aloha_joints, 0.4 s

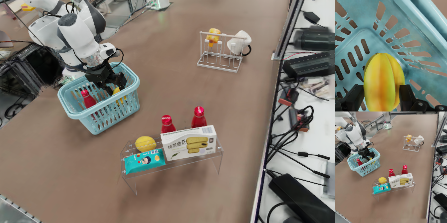R joints -12 -21 -12 -168 7 154 -134, 338 -122 110, 14 8 -99, 96 23 16, 50. Camera 876 -620 727, -33 57 -75, 91 39 -11
[-0.210, -0.366, -0.216, -2.940, 0.127, 2.694, -2.335, 0.79]

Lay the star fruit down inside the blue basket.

[-0.209, -0.391, -0.214, -2.964, 0.150, 2.689, -2.376, 0.17]
